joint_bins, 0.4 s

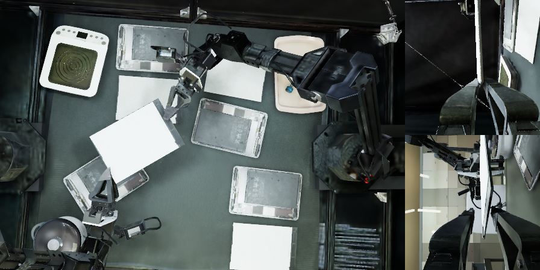R joints -37 42 0 91 89 -44, 99 35 139, -80 60 0, 1 1 -100, 19. L joints -45 32 28 61 105 -63, -35 173 133, 98 -22 0, 0 0 -100, 3. Camera 6 -12 840, 7 -6 -100, 0 -100 6

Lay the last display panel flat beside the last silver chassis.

128 127 130 130 128 126 0 128 128 128 128 128 128 0
